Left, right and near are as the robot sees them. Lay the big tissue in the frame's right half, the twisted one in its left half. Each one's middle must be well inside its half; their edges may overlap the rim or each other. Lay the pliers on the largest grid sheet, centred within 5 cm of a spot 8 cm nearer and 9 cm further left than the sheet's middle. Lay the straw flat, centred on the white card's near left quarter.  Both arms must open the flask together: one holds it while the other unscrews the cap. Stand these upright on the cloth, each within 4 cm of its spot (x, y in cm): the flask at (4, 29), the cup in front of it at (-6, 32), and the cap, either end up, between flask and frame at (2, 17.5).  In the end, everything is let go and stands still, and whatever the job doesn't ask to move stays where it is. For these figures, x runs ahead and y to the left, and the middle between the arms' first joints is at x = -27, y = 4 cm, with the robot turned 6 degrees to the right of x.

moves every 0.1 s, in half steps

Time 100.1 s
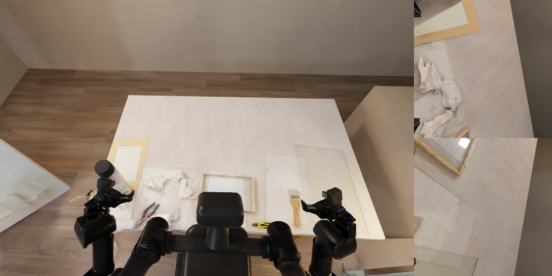C556 R618756338473559576594499535107e602772248 L403755349533557575591501459107e407764248

L530514504501520510500
L561530511500538520500
L581550512498552526500
L589554515498560530500
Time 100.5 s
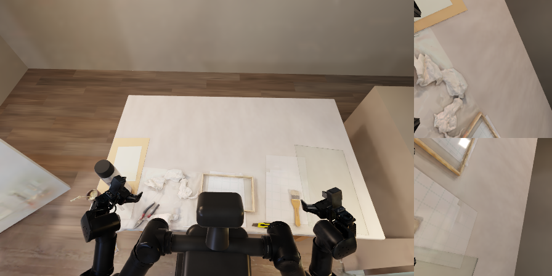C556 R618756338473559576594499535107e602772248 L415761353544562565574517435107e405759245

L583558517497562532500
L577558520497562532500
L571560522495562532500
L566558523497564532500
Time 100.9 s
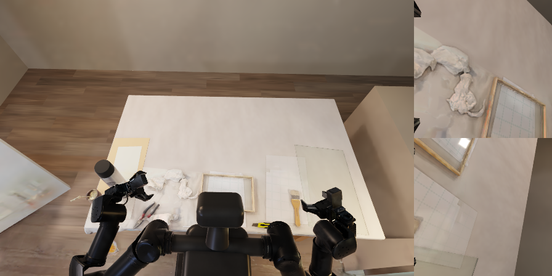C556 R618756338473559576594499535107e602772248 L430771358552574543532530410107e393748252

L560556525497564532500
L554556528497562532500
L552552532499562532500
L550552530499562534500
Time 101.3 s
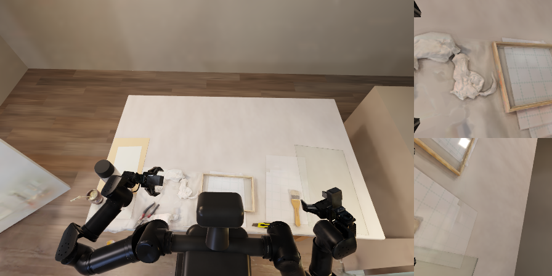C556 R618756338473559576594499535107e602772248 L442782364548585520482532407107e381732275

L548552530501562534500
L546552530501564534500
L540552529499564536500
L538556527499564540500
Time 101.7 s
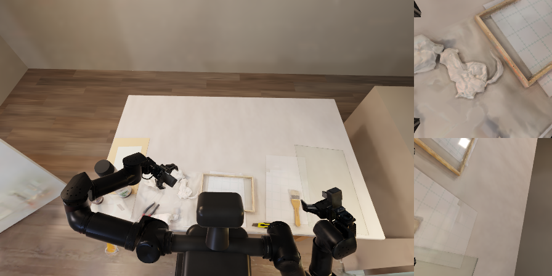C556 R618756338473559576594499535107e602772248 L451790370535594506442527423107e382702307

L544560526499562538500
L548556528499562534500
L548552528499560532500
L546548528500556530500
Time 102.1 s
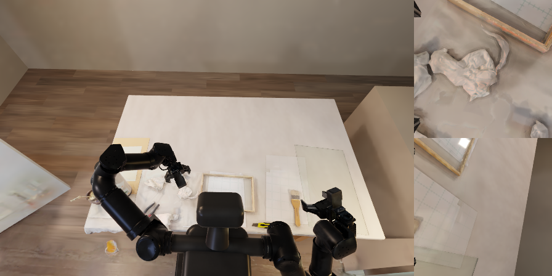C556 R618756338473559576594499535107e602772248 L461802377507600496408505462107e405693336

L529530514499532518500
L512512503500508504500
hold
hold
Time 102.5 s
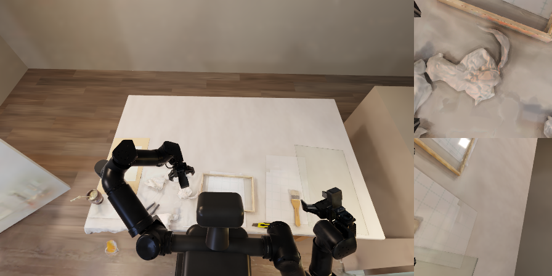C556 R618756338473559576594499535107e602772248 L463804378502600495405500470107e412694342

hold
hold
L502526498500500500467
L504552494500500500467
L503562490498500502475
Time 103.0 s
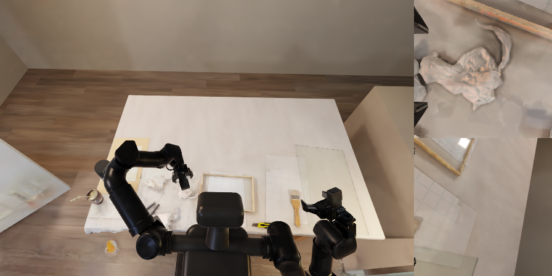C556 R618756338473559576594499535107e602772248 L464811378502600496405501470078e413697343

L503560492498500502493
L502550496
L500544496
L500524500
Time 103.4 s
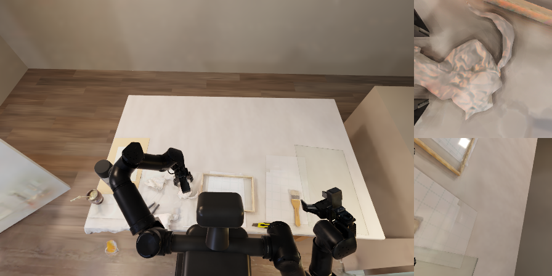C556 R618756338473559576594499535107e602772248 L464820377501600495405500470075e415703346

L502508500
hold
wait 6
L500500500500500500494
L500498500500500500494
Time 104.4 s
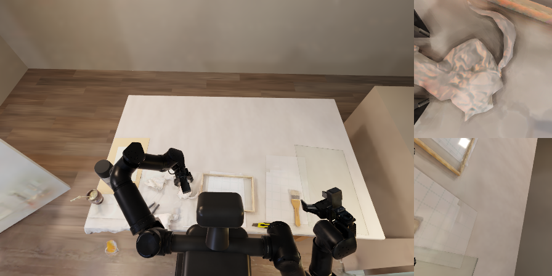C556 R618756338473559576594499535107e602772248 L464821377501600495405500470071e416703346

L500498500500500500487
L500498500500500500487
L500498500500500500487
L500498500500500500487
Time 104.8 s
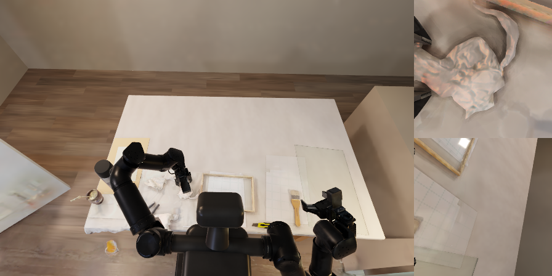C556 R618756338473559576594499535107e602772248 L464820377501600495405500470056e416703346

L500500498500500500487
L500502498500500498487
L500502498500500498487
L498502496498500500494
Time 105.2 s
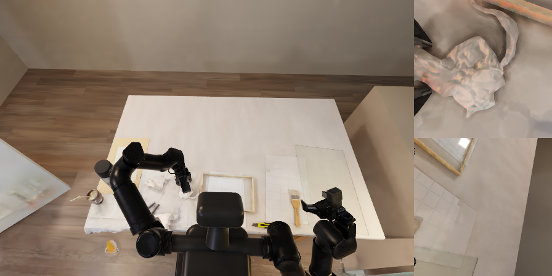C556 R618756338473559576594499535107e602772248 L464820378502600496405500470052e415703346

L498502496498500500494
L498502498500500500494
L498502498500500500504
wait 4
L500472498
L500444498
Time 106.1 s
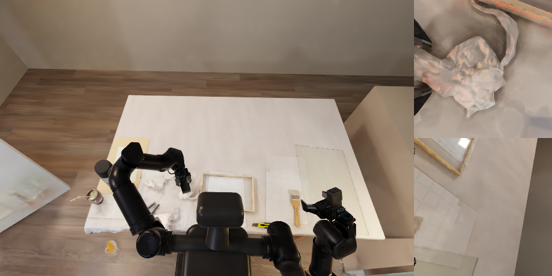C556 R618756338473559576594499535107e602772248 L464819376501600494405500470052e415702345

L523432494500478498500
L543436485500454496500
L556462474498444494500
L562484473498440494500
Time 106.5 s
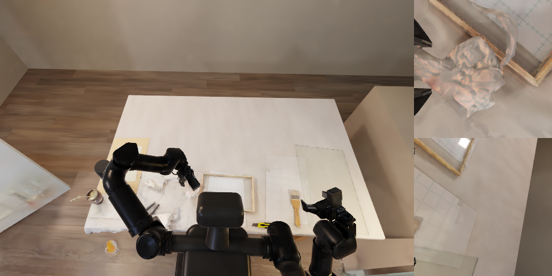C556 R618756338473559576594499535107e602772248 L472808373506600495421502439052e412699343

L565496467496440494500
L567496463496440494500
L567494465496440494500
L569494465496440494500
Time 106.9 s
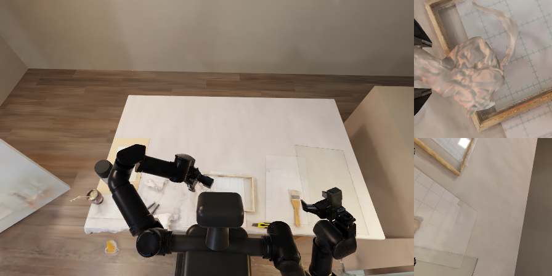C556 R618756338473559576594499535107e602772248 L484807367511599497459502409052e415706346

L571496465496440494500
L573498464495440492500
L566518471495444492500
L560538475497450492500
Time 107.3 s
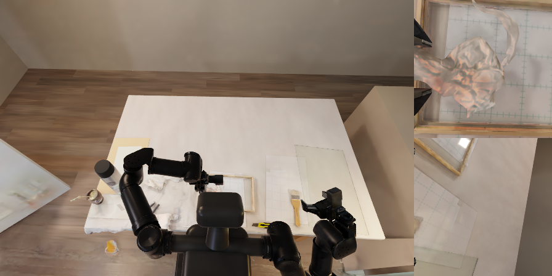C556 R618756338473559576594499535107e602772248 L495808361515599502496502400051e421720349

L538550479494470496500
L519550487494488498500e518524501
L506528498e508496505
L498508502
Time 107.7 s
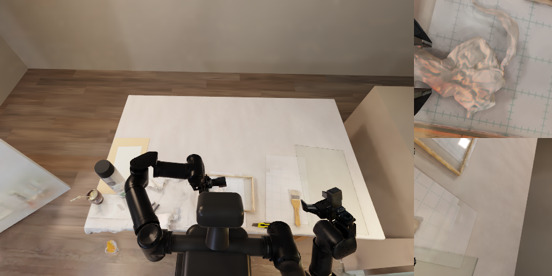C556 R618756338473559576594499535107e602772248 L500817358517599501511500401051e425729349

L500498506
L502498504
L502498504
L502498504
hold
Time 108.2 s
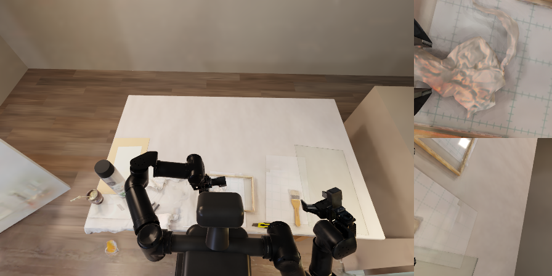C556 R618756338473559576594499535107e602772248 L500817359517599502511500401051e425728349

L502498502500500500523
L500500500500500500523
L500500500500500500517
L500500500500500500505
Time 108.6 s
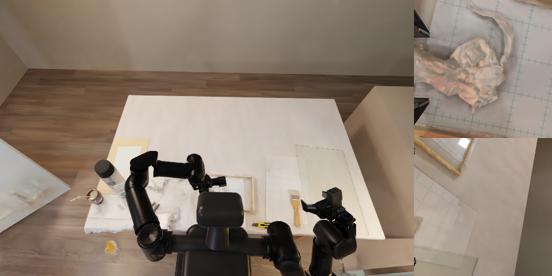C556 R618756338473559576594499535107e602772248 L500817359517599502511500401073e425728349

hold
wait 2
L500470500
L500442500
L473426490502500496500
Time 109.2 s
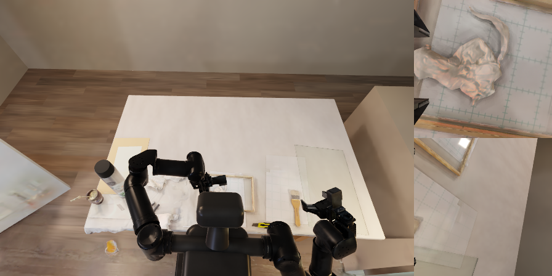C556 R618756338473559576594499535107e602772248 L499810357518598501510499401074e423725349

L444426472e430442476
L414452451502502496500e403450452
L402476444504504494500
L391490431500502494500
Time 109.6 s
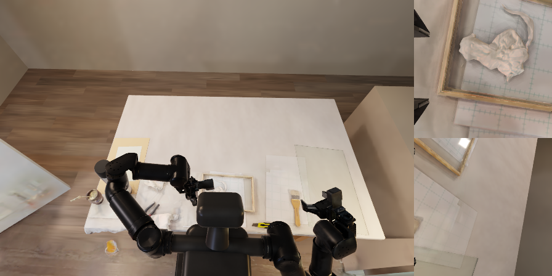C556 R618756338473559576594499535107e602772248 L482802347521598502509500400074e404717337

L395490430500500494500
L395490428500500494500
L395490428500502494500
L396488424498500494500
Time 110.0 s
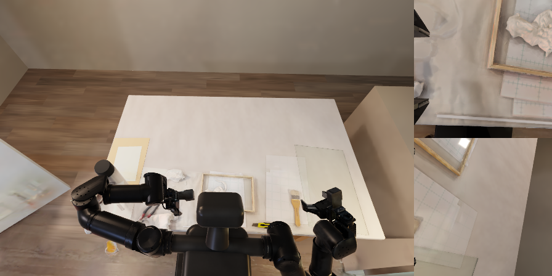C556 R618756338473559576594499535107e602772248 L461799334525597503506501400074e383716307

L398488422498498494500
L398490418498498494500e484490220
L387492407496500494500e527454211
L389496409494498498500e551436257
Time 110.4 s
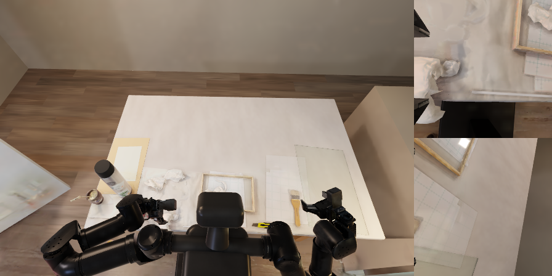C556 R618756338473559576594499535107e602772248 L443797322531595504504503400074e379713263

L402502422492494501500e559436336
L451502464496496500500
L481502490
L496500500
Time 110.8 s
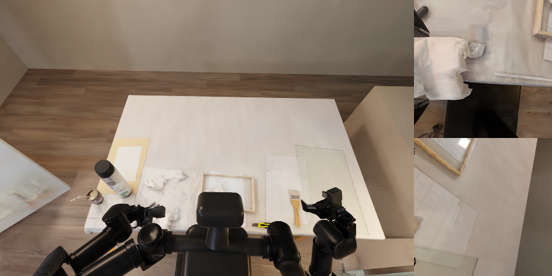C556 R618756338473559576594499535107e602772248 L434797315531595502505500400074e386707245

hold
hold
L498530498500498502460
L498558496500496502460
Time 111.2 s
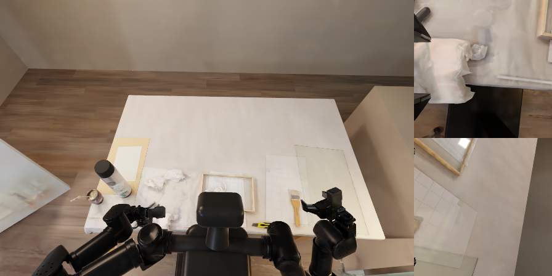C556 R618756338473559576594499535107e602772248 L434800316530595504507502400053e385707247

L503562490496498498461
L501552492496500498480
L514532495498502500491
L528518496
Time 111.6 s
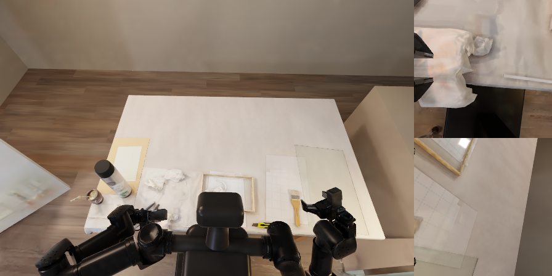C556 R618756338473559576594499535107e602772248 L435809315530595502507500400024e381710254

L540506499
L546500500
L550498500
L548498500
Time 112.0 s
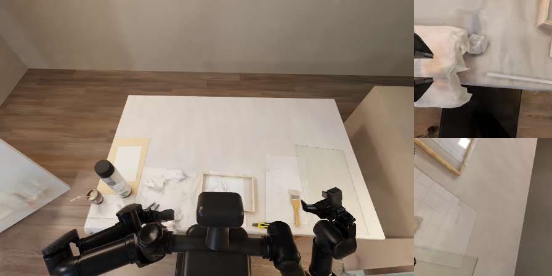C556 R618756338473559576594499535107e602772248 L442810315530595502507500400024e379713261

L530498500
L512498501
hold
hold
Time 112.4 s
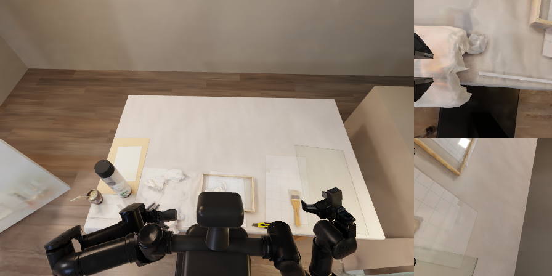C556 R618756338473559576594499535107e602772248 L446810315531595502507500400024e378714264

L490488499500500502540
L478478500500500506540
L450488504501498512540
L425500506501498518540
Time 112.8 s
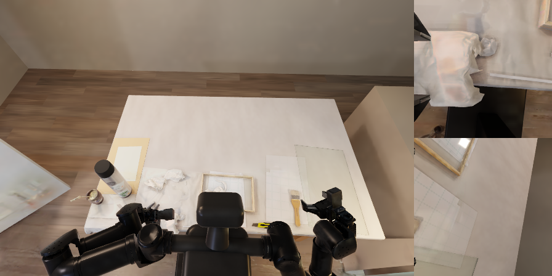C556 R618756338473559576594499535107e602772248 L439807315525597502506500400072e379712260

L428506502499498516540
L442506501499500514527
L468504499499500508512
L490500499
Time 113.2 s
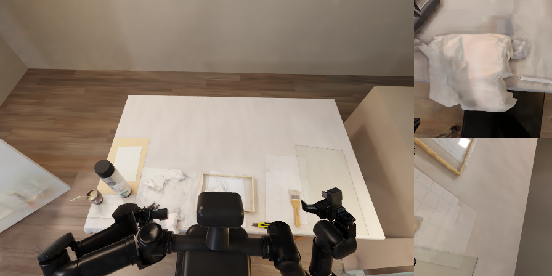C556 R618756338473559576594499535107e602772248 L429808316517598501507500400107e380709257

hold
hold
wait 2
L498524500
L496548500
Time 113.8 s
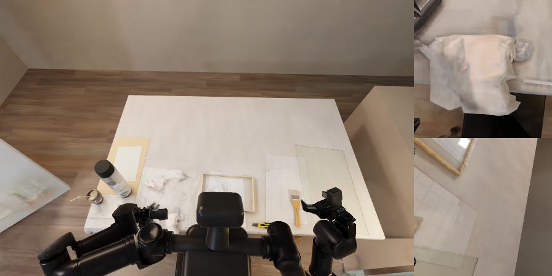C556 R618756338473559576594499535107e602772248 L429811316517599502507501400107e380710258

L498558496
L500556494498498500500
L506546496
L510538499
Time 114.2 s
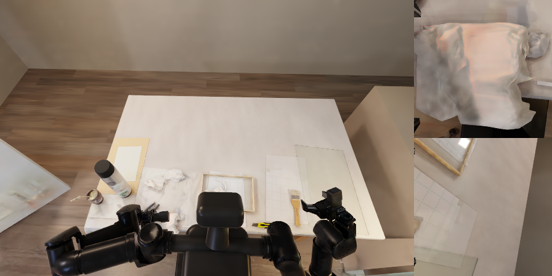C556 R618756338473559576594499535107e602772248 L429821316517599502508501400107e378714266

L518522499
L522512500
L518504501
L508500501
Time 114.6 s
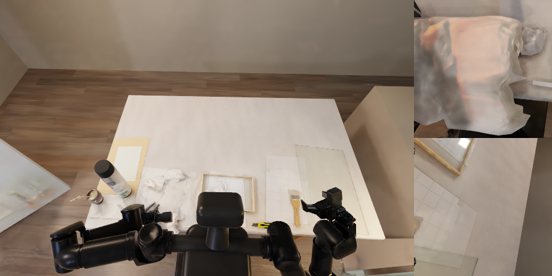C556 R618756338473559576594499535107e602772248 L432824316517599502508500400107e377716271

hold
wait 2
L502498502500500500494
L502496502500500500494
L502496500500502500487
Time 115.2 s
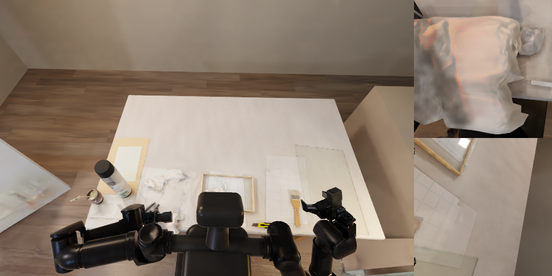C556 R618756338473559576594499535107e602772248 L432823316517599502508500400101e377716271

L500496500500500500487
L500496500500500500487
L500496500500500500487
L500500498498500500487
